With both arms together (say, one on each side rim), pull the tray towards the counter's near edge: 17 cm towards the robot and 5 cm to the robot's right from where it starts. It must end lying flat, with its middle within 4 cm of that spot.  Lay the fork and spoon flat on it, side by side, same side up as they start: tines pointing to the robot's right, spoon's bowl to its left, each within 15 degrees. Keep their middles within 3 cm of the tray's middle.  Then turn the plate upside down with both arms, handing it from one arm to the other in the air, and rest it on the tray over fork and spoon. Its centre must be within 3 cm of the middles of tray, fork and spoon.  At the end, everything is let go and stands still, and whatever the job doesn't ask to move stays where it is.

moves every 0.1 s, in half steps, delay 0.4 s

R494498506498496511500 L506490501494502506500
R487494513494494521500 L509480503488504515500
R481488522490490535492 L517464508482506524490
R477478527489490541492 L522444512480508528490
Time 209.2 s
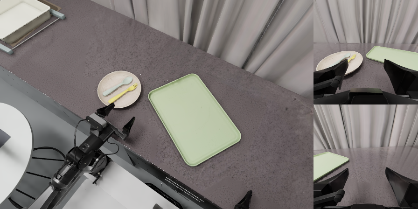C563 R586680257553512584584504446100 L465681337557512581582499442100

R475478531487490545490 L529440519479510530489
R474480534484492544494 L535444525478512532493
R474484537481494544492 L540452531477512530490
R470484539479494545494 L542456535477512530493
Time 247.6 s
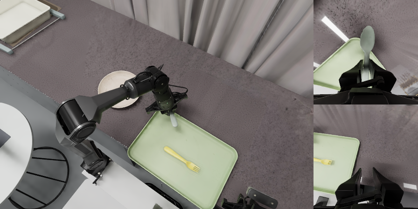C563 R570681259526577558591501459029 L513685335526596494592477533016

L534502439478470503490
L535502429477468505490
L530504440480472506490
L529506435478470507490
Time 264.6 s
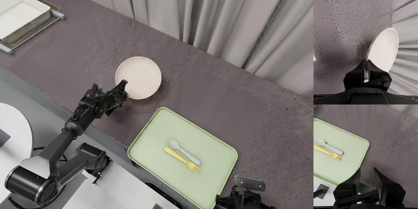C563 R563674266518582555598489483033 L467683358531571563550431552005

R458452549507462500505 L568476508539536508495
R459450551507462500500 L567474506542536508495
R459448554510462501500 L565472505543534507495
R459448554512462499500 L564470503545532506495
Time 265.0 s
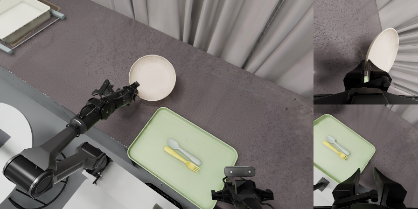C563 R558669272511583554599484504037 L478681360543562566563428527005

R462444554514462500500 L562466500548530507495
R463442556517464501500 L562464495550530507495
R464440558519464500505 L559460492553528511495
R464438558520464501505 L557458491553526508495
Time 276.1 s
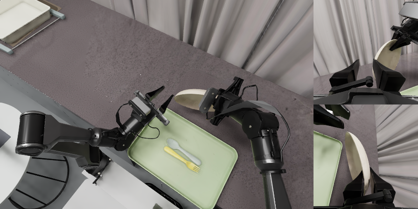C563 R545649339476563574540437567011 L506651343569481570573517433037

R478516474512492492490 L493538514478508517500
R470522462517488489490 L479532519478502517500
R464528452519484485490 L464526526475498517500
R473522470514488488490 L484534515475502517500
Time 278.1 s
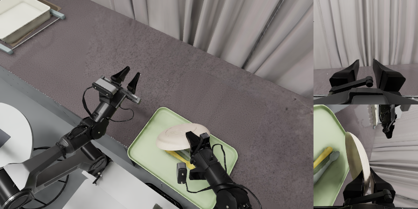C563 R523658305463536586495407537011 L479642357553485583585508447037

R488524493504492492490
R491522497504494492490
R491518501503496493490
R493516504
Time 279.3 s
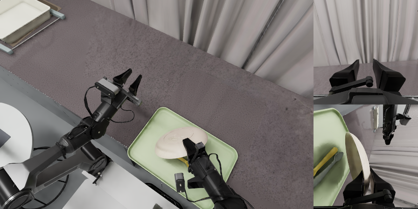C563 R521661301461533586488406531011 L480645356555490583583508445037

hold
hold
hold
R502508506
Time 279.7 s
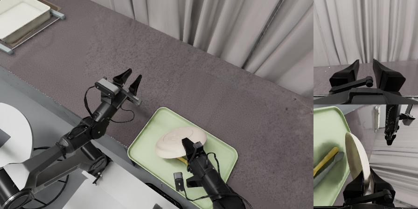C563 R521663302461534586486406531011 L480645357555490583584508446037

R504518509498502501490
R504520509
R504518507
R509514496500502500514
R513512487497502499512
R517522475492502496530
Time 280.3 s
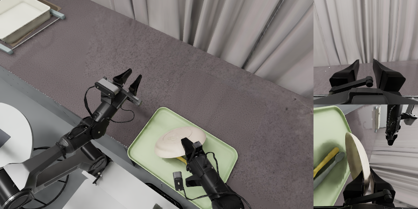C563 R520664302461534585486406532011 L480645357555490583584508446037

R522528464489502495523
R525548457483502492533
R525564455477502491523
R524572453471500488533
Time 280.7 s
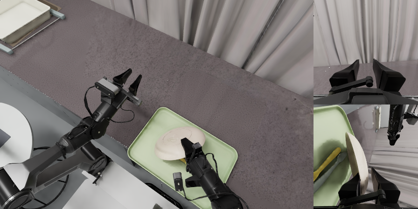C563 R521667302461534585486406531028 L480645357555490583584508446037

R524574453467500486524
R523574456463502484520
R523576456462502482510
R522572461463502484506
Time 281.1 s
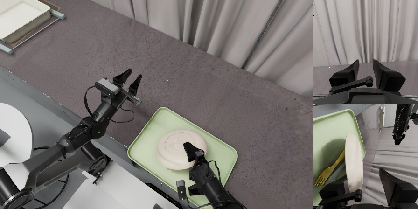C563 R523672296462541583484409538071 L480645357555490583584508446037

R520570465463502484500
R520554465471502485500
R519542463477502491500
R524526453484502494500
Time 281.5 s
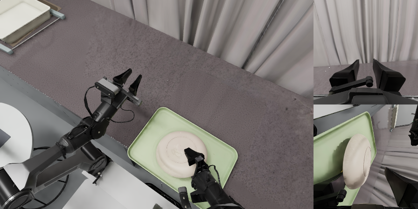C563 R526682289465556575478417551097 L480645357555490583584508446037

R530516440487500494500
R531478431488500493500
R534444427487500494500
R530438440487502494500
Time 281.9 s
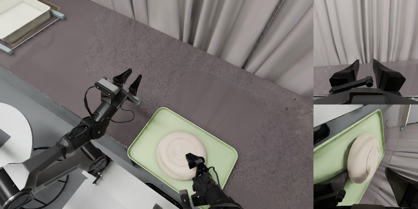C563 R529687285469565569474424559098 L480645357555490583584508446037

R523444451487500494500
R515476468487500494500
R510502479487500494500
R506516487487500494500
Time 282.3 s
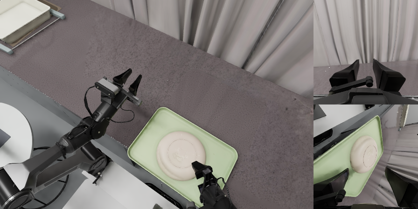C563 R532678277468564570474424559098 L480645357555490583584508446037

R504518488488500496500
R503518491488500496500
R503518491488500496500
R502516492491500497500
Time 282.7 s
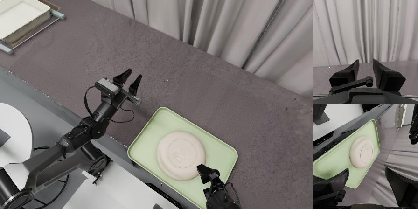C563 R534671273469565569474424559098 L480645357555490583584508446037

R502512496493500497500
R502506499
hold
hold
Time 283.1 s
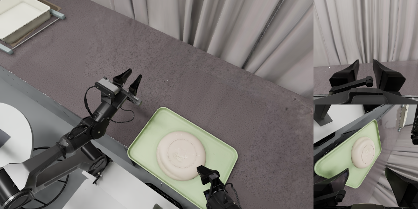C563 R534672272469567568473426561098 L480645357555490583584508446037

hold
hold
hold
hold
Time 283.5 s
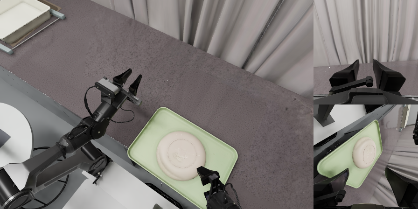C563 R535672272469568567473427562098 L480645357555490583584508446037

hold
hold
hold
hold
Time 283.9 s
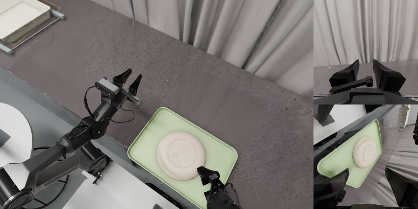C563 R535672272469568567473427562098 L480645357555490583584508446037

hold
hold
hold
hold
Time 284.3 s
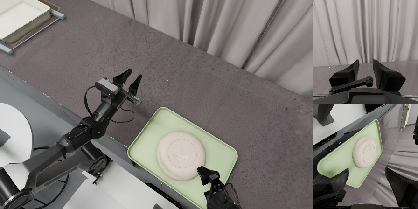C563 R535672272469568567473427562098 L480645357555490583584508446037

done
